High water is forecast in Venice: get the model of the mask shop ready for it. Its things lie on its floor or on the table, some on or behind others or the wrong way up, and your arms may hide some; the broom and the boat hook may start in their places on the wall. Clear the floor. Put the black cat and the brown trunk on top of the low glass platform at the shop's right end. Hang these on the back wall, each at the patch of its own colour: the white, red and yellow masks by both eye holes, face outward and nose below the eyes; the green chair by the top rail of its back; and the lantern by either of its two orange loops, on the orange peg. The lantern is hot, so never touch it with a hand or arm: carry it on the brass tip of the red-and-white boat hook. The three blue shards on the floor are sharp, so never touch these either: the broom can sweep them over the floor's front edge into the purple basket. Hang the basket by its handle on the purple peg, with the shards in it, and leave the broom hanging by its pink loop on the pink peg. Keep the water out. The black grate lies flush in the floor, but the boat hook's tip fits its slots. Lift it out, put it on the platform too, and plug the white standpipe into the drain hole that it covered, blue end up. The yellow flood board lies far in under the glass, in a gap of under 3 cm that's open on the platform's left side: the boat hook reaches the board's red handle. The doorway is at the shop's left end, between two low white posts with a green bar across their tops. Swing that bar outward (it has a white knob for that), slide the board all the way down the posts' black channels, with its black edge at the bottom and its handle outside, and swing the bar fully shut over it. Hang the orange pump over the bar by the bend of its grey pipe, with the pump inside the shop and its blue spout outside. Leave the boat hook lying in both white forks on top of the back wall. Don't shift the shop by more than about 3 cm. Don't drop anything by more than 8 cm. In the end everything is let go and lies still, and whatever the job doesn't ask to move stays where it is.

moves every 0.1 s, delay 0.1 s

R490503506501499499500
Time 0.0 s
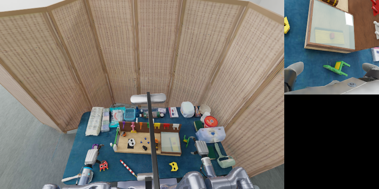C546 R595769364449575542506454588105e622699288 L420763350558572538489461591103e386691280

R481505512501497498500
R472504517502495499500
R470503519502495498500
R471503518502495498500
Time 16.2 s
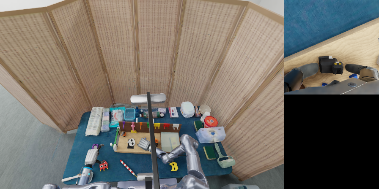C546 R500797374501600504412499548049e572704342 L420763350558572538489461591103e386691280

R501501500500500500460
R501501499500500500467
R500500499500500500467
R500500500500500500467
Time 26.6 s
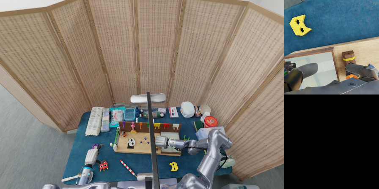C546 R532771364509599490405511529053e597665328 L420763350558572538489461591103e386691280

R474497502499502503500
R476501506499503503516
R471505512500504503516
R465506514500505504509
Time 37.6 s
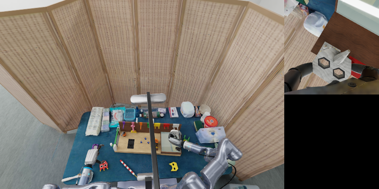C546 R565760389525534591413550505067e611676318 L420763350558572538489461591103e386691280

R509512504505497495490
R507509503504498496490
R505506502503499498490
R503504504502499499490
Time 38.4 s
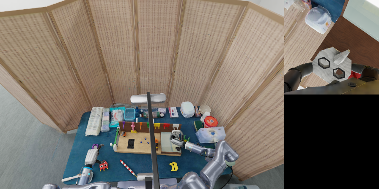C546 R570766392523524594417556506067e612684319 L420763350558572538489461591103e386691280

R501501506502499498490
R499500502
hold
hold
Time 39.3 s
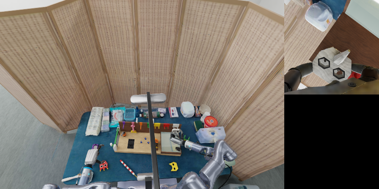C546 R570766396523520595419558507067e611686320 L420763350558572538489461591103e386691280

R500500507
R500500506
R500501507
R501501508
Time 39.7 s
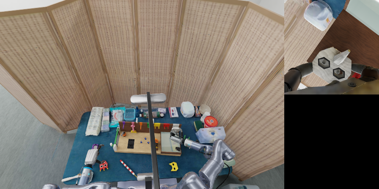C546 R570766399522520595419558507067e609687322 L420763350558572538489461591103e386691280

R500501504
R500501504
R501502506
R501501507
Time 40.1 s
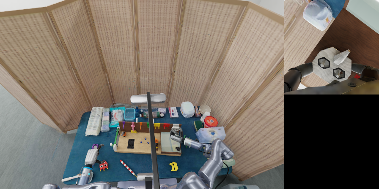C546 R570767401522520595419558507067e609688323 L420763350558572538489461591103e386691280

R500501503
hold
hold
hold
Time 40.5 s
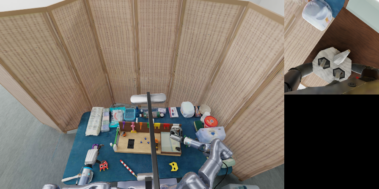C546 R570767403522520596419558507067e608689323 L420763350558572538489461591103e386691280

hold
R500500500500500500516
R500500500500500500516
R500500500500500500512
R500500500500500500505
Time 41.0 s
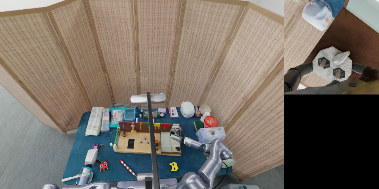C546 R570767403522519596419558507069e608689323 L420763350558572538489461591103e386691280

hold
hold
hold
R497498490
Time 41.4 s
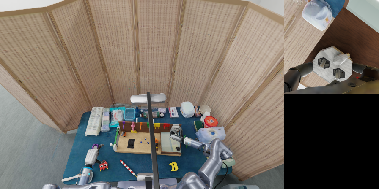C546 R570767403522519596419558507070e608689323 L420763350558572538489461591103e386691280

R495496480
R494496473495502502500
R495496472492503503500
R495501469489502504500
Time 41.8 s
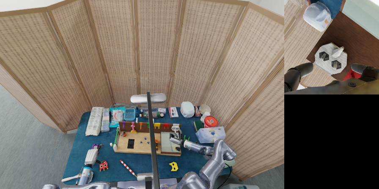C546 R568766395522522595418558506070e610685321 L420763350558572538489461591103e386691280

R496509467486503504500
R498508477490502502500
R498510478490503503500
R498515473487503504500
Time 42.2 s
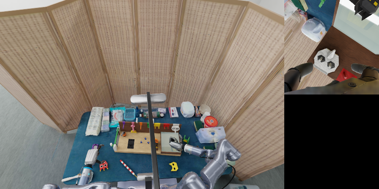C546 R566768383524540589416553499070e611678318 L420763350558572538489461591103e386691280

R497514475488502504500
R497515477490502503496
R496517473488503504500
R496518473488503504500
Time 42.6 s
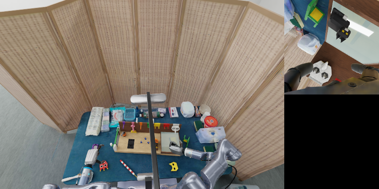C546 R566774374525553581413549494070e611677318 L420763350558572538489461591103e386691280

R496518473489503504500
R496519470488503505500
R496518470488503505500
R495517471489503505492
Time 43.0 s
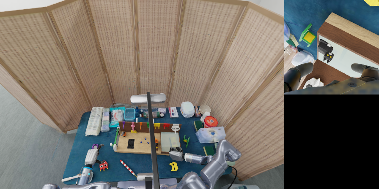C546 R564782361524570567410542490070e612679318 L420763350558572538489461591103e386691280

R494518470489503506492
R495518470489503505500
R496517471489502505500
R496516473489502506500
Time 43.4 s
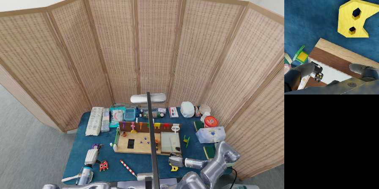C546 R563790349522582554406533487065e612683318 L420763350558572538489461591103e386691280

R496513477490502505500
R497508485494502503500
R498507488495501503500
R499509488494501503500
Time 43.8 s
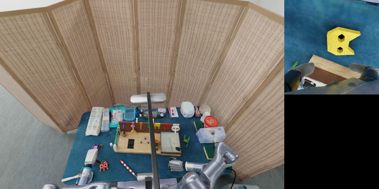C546 R561794340518589542404526486065e612687318 L420763350558572538489461591103e386691280

R499508490495501502500
R499506492496501502500
R499505493496501502500
R500503495
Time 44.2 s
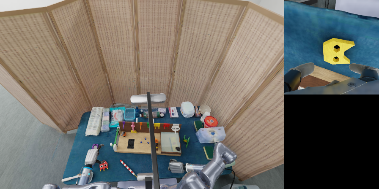C546 R561797337516592536403522486065e612690319 L420763350558572538489461591103e386691280

R500504497497500501500
R500506498496501502500
R500507499497500502500
R500505499497500502500
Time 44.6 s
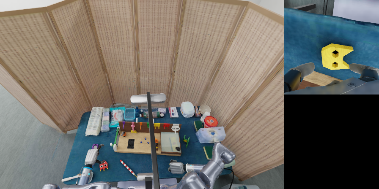C546 R561800335514594531403519486065e611691320 L420763350558572538489461591103e386691280

R500502500
hold
hold
hold
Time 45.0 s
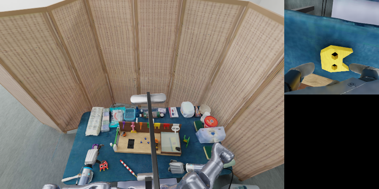C546 R561800335513595529403518486065e610693320 L420763350558572538489461591103e386691280

R500506501
R501510503500501499500
R502510503
R502508503
R502507502
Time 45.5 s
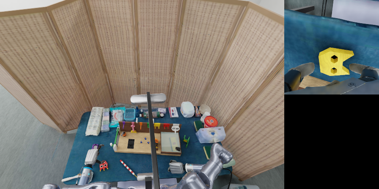C546 R561804336514595529403519486065e610695320 L420763350558572538489461591103e386691280

R502506502
R502507503
R501504502
R500503501
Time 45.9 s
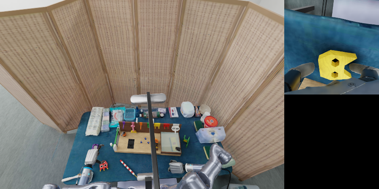C546 R562806337514595529403518486064e609698320 L420763350558572538489461591103e386691280

R501505501
R502505501
R502504501
R503504501
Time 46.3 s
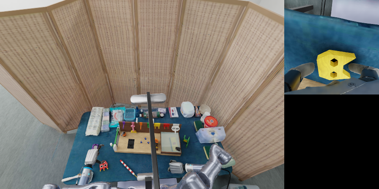C546 R562806337513595529403517486063e609698320 L420763350558572538489461591103e386691280

R503503501
R503503501499501499460
R503503501499501499460
R502502501500500499463
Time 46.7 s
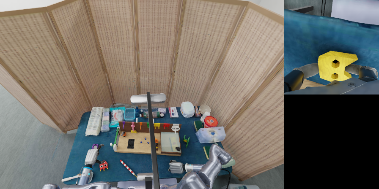C546 R562807337513595528403518486043e609699320 L420763350558572538489461591103e386691280

R501501500500500499462
R501501500500500499462
hold
hold
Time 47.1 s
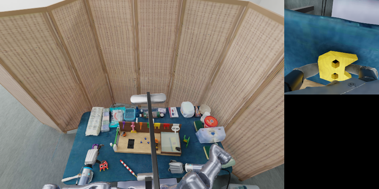C546 R562807337514595528403518486043e609698321 L420763350558572538489461591103e386692279

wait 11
R502494500 L509498498503502501500
R502486500 L519496495507505501500
R498478501497501502490 L528495492511508501500
R495475502494502504490 L530495491513509502500
R486473505491502505490 L530494492513509502500
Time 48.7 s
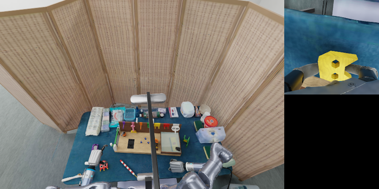C546 R562801337513596525402517487043e609692322 L429761349560569541498450586103e386698278

R479472506488502507490 L528494492512509502500
R481478506491501506490 L521496494509507501500
R481480507492501505490 L519497494509507502500
R475479506489502506490 L522495493511508502500
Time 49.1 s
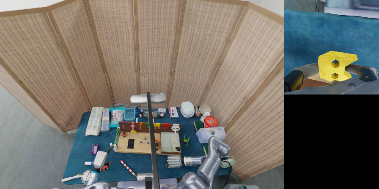C546 R555792339507599509401508489043e604684327 L440759346563564545510437577103e388706278

R475478508490501507490 L522495494510507501500
R475479507490502507490 L522495494510507502493
R474479508489502507490 L525494493512508502493
R477481507491501507490 L522495494510507502500
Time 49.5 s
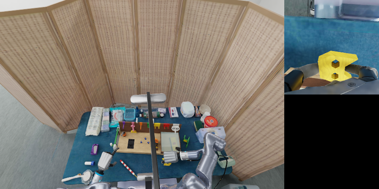C546 R545784341498600491400497492043e598679332 L450756344565559547520426565100e390713279

R476481507491501507490 L523494494510508502494
R473480505487502508490 L526492492513509502494
R478483506491501507490 L521494493510507501500
R479484505491501508490 L522494493510507501495
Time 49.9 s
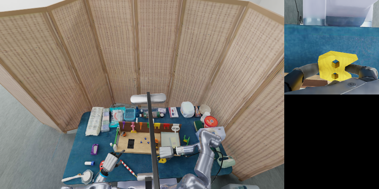C546 R535776343488596474401487496043e593678335 L460754341569554548530418549092e393719282

R475480504487502510490 L528491491513509503494
R481485504492501507490 L521494493509507502500
R483487503492500507490 L520494494509507501500
R480483501487501509490 L528492491513509502500
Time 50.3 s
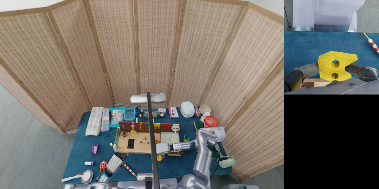C546 R527770344478589460403477502043e590680337 L469751338572550548537414534087e395722286

R484487502492500507490 L521493493509507501500
R486488501491500507490 L520494494509507501494
R483485499486501510490 L528493492513509503494
R487488500492500508490 L521494493509507502500
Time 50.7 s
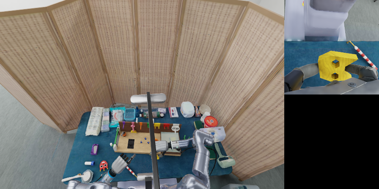C546 R520765344469578445406468508043e587684339 L479748335576545547543411515082e398725291

R490489499492500508490 L521496495509507502500
R489487498487501509490 L527495494513509502500
R491491499491500507490 L520496495509507501500
R493492498491500507490 L517499499508505501500
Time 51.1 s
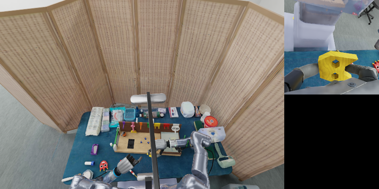C546 R516760343461565435410460514043e586690340 L489746333580540545547412497081e402727298

R493490496488500509490 L520500500509506502500
R494492496491500507490 L517500500507505502500
R496492496491500507490 L513501502505504501500
R497491495490500508490 L512503503505504501500
